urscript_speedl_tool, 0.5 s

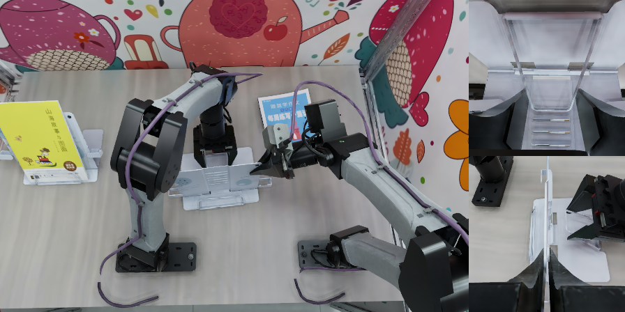R 43 662 210, -95 29 -13, -12 6 99, 3. L -51 751 248, 3 92 -39, 99 2 11, 56. Camera 810, -1 94 35, 100 1 0

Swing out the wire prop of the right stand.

speedl(in_tool([0.000, 0.000, 0.000, 0.00, 0.00, 0.00]), a=5) # right
rq_move(255) # right
speedl(in_tool([0.002, 0.000, -0.001, 0.00, 0.01, -0.01]), a=5) # left
rq_move(106) # left
